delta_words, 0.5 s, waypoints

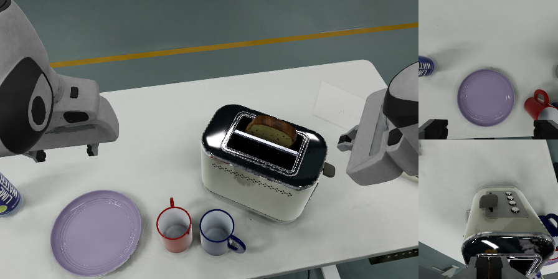R 258 537 376, -54 80 26, -43 0 -90, 1. L -248 501 329, 0 100 0, 99 0 14, 76. Camera 770, 0 81 58, 100 0 0

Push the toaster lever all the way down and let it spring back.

R right 3 down 77 near 3 tipaway 1 tipleft 1 close 1 L right 0 tipaway 0 open 2
